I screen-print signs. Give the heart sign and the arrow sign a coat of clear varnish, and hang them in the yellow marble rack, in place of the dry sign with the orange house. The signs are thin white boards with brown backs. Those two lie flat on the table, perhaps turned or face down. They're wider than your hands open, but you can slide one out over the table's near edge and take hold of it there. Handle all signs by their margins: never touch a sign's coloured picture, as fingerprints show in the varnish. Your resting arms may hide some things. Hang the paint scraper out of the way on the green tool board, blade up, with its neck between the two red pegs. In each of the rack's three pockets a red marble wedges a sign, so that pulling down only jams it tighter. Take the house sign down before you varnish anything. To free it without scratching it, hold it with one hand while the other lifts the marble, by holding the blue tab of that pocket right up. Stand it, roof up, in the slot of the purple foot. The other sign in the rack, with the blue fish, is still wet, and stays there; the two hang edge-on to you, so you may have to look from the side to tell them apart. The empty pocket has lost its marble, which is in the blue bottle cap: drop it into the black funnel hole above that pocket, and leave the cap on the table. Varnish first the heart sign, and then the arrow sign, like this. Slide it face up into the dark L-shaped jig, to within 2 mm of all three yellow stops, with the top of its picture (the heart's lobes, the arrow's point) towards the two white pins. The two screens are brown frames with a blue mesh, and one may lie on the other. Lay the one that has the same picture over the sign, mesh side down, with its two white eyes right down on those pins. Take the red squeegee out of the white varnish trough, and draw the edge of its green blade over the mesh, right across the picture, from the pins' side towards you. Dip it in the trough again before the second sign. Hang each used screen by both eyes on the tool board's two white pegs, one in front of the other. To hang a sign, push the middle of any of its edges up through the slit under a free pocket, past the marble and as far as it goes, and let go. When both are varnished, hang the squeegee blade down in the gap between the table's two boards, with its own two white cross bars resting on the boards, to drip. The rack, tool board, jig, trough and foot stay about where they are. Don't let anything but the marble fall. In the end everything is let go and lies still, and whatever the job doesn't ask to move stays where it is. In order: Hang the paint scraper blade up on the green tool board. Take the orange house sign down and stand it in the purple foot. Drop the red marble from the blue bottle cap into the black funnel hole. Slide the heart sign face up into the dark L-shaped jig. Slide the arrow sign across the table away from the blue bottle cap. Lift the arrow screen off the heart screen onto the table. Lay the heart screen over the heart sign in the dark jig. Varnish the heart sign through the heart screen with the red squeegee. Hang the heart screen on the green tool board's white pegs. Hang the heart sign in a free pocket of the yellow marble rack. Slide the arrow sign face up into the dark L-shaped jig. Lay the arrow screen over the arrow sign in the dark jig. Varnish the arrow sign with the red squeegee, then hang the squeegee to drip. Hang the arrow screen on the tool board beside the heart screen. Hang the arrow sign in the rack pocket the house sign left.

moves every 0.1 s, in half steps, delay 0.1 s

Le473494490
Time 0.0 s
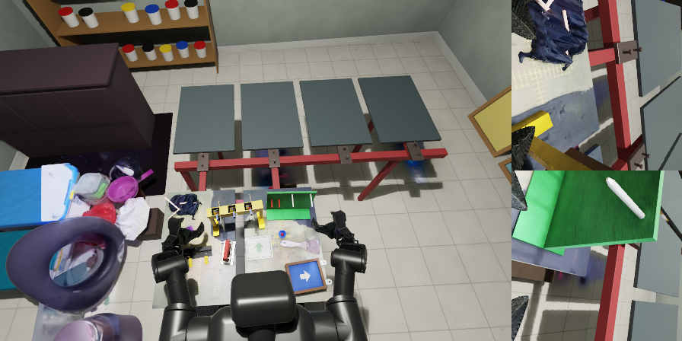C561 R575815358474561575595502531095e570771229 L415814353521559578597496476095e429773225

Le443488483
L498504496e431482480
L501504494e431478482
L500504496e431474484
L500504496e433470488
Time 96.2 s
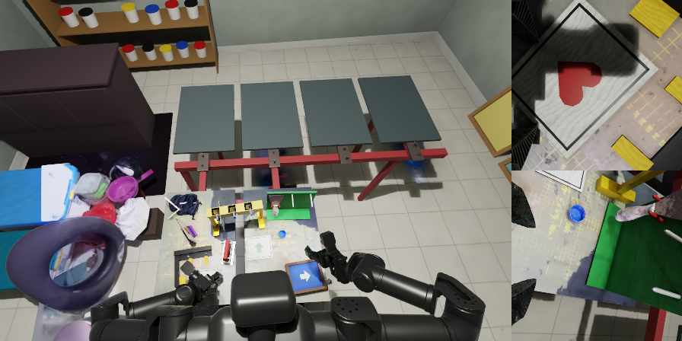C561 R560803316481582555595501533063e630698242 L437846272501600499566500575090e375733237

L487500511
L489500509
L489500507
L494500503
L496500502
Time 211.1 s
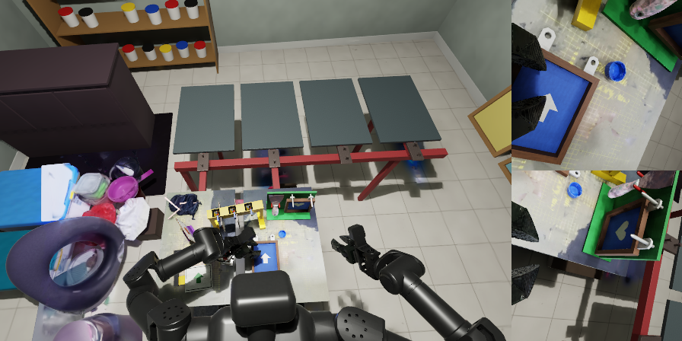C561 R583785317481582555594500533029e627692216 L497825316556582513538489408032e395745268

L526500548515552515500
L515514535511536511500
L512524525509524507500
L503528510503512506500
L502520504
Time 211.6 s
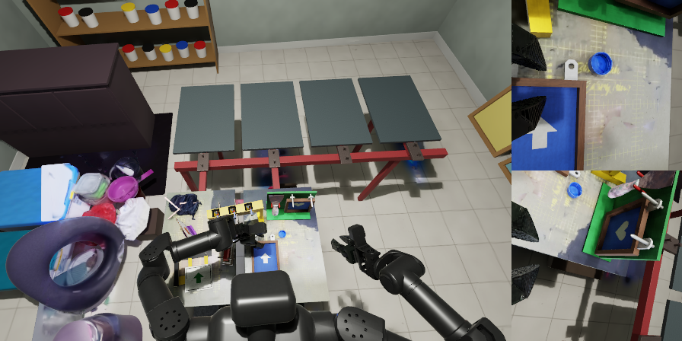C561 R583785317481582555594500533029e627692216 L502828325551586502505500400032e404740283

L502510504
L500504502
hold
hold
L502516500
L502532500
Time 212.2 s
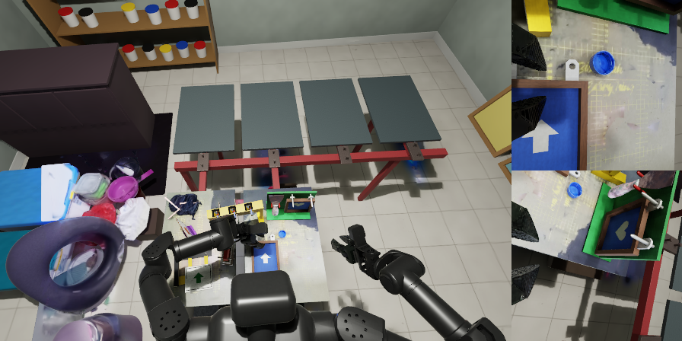C561 R583785317481582555594500533029e627692216 L503830326550587502504500400032e406740284

L502538498
L502536498
L502526498
L500518498
L500510500
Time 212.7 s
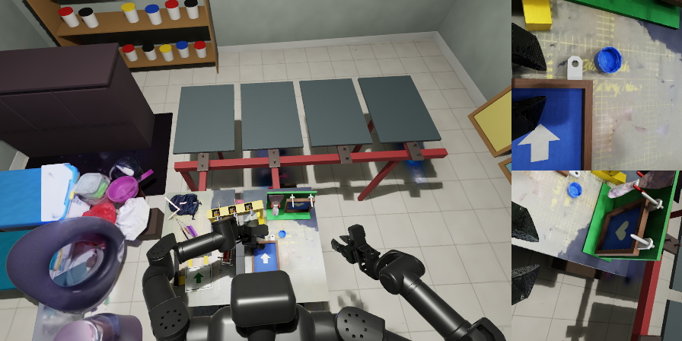C561 R583785317481582555594500533029e627692216 L503837325550587502504500400032e408743283

L500504502
hold
hold
hold
L500502500500500500473
L500500500500500500473
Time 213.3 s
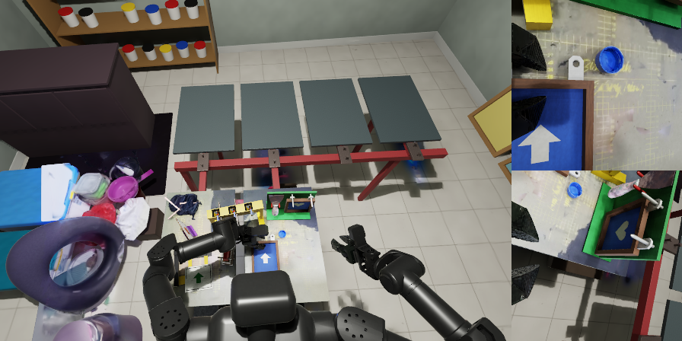C561 R583785317481582555594500533029e627692216 L503837325550587502504500400029e409743283

L500500500500500500481
L500500500500500500495
L500500500500500500495
L500500500500500500495
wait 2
L498480500
L498458500
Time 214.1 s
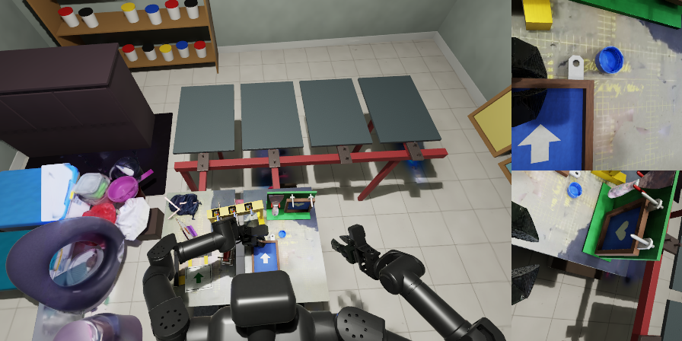C561 R583785317481582555594500533029e627692216 L503837325550587502504500400012e408742283

L484438499
L468430497502502496490
L443424489500502496490
L427416484500504496490
L415420483500504496490
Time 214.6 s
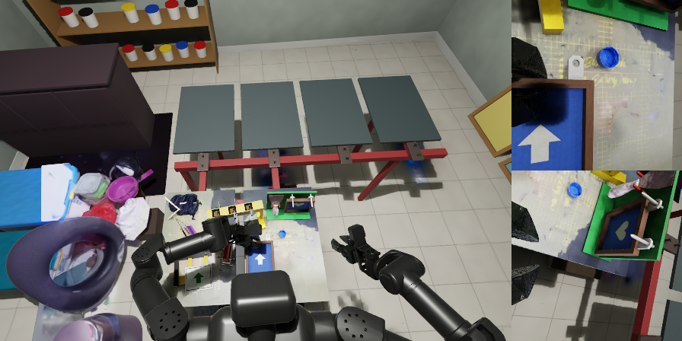C561 R583785317481582555594500533029e627692216 L495823321551586500502499400012e397735280

L409426482501502494490
L401444482
L393456481500500496490
L389470481
L385482482500496498490
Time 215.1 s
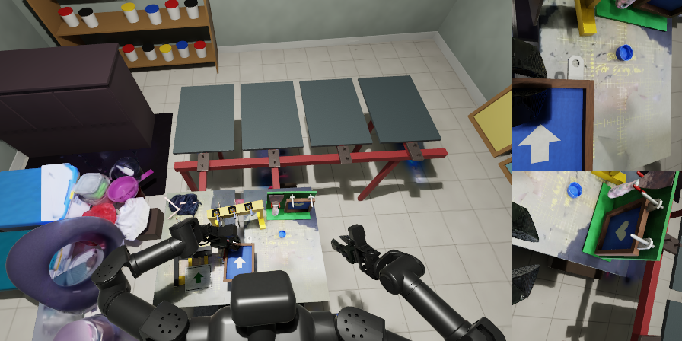C561 R583785317481582555594500533029e627692216 L471808316555584498500498400012e378721265

L385496478498492498490
L384508474496490498490
L384518470496488500490
L384526470498488502490
L390544467499490506490
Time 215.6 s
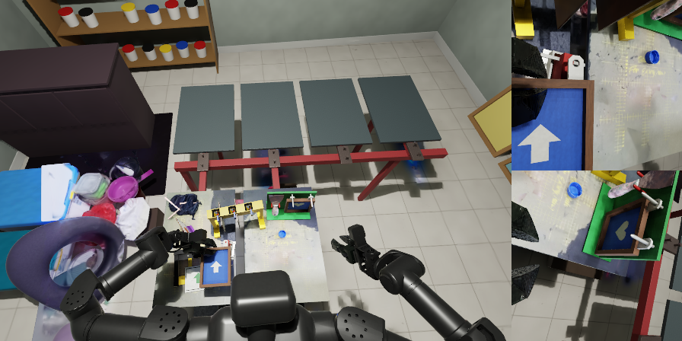C561 R583785317481582555594500533029e627692216 L443808310557582501506497400012e369711246

L396558467499490508490
L408566468501492508490
L414570473503492510490
L442560477501494508490
L465550483499496506490
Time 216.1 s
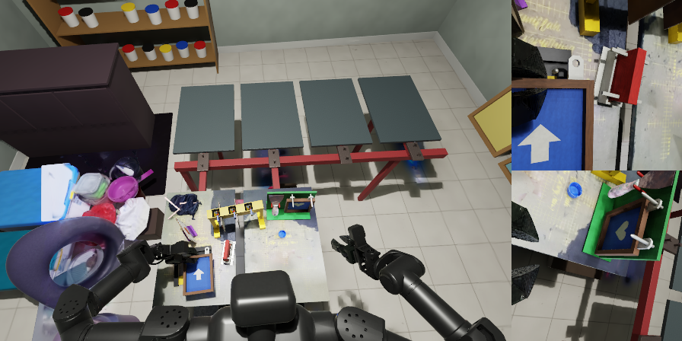C561 R583785317481582555594500533029e627692216 L420822304551586507513501401012e367709239

L487534493
L496524496
L500512500
L500504500
hold
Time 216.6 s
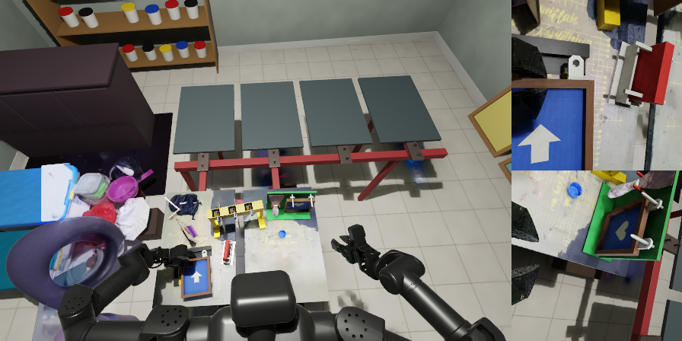C561 R583785317481582555594500533029e627692216 L417829303549587508514501401012e368711240

hold
L502506500
L504512498498502498490
L506510499
L502510498
L500510498
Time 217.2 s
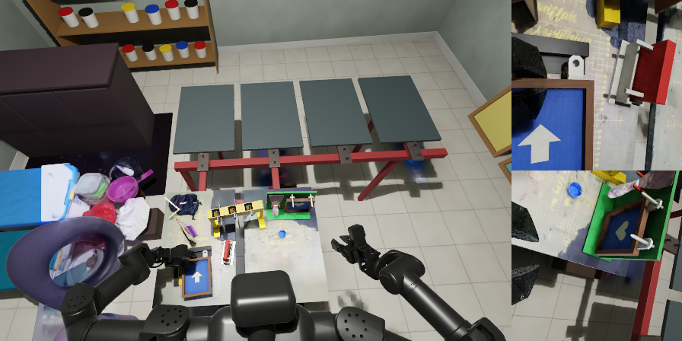C561 R583785317481582555594500533029e627692216 L418830303550586507513500401012e368712241

L500514498
L500514500
L502514500
L500514500
L500516500
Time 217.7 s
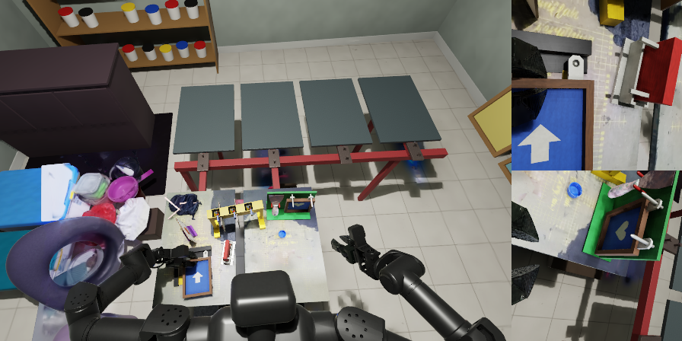C561 R583785317481582555594500533029e627692216 L418834303550586506513500401012e369714242

L500516500
L500512500
L500510500
L500512500
L502508500
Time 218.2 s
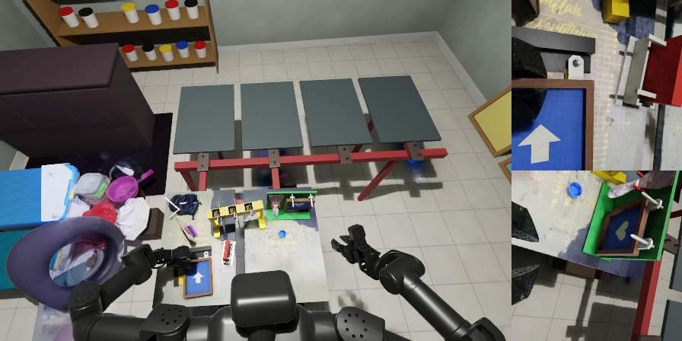C561 R583785317481582555594500533029e627692216 L417837303550586506513500401012e369716243

hold
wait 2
L500502500500500500533
L500502500500500500533
L500502500500500500528
L500500498500500500511
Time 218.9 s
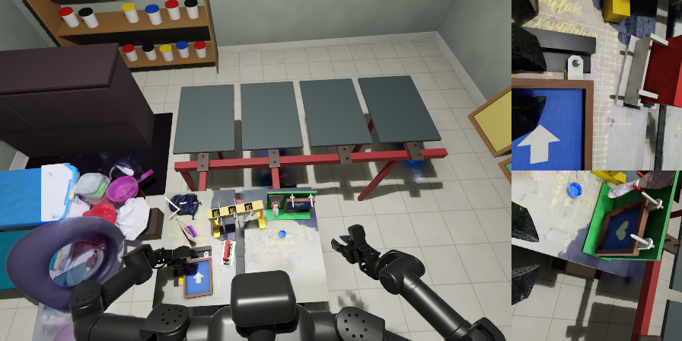C561 R583785317481582555594500533029e627692216 L418837303550586507513500401037e369717244

L500500498
hold
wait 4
L496480500
L492460499
L498448506502490500500
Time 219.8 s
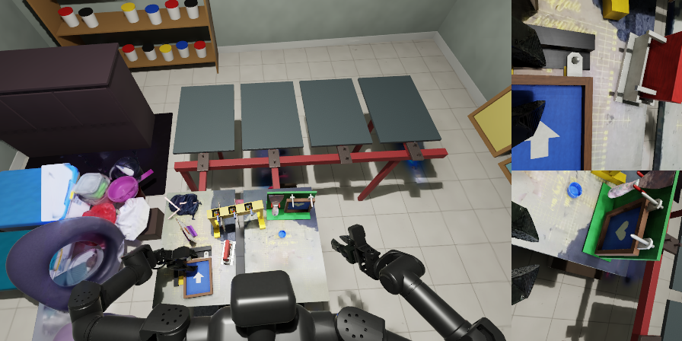C561 R583785317481582555594500533029e627692216 L418836301550586506513499401043e369715243

L507444509502484500500
L534450507500468498500
L551456512500452496500
L568458504499446494500
L570458506499442494500
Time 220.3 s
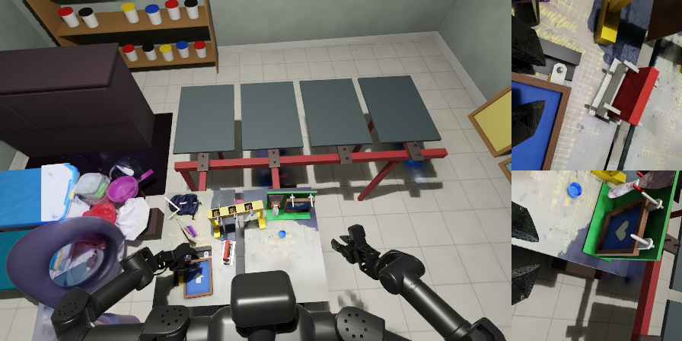C561 R583785317481582555594500533029e627692216 L424824303547586521542498409043e367707236

L570460508498442496500
L569460512498444498500
L565456518496444502500
L564454522494446505500
L564458525487448509500
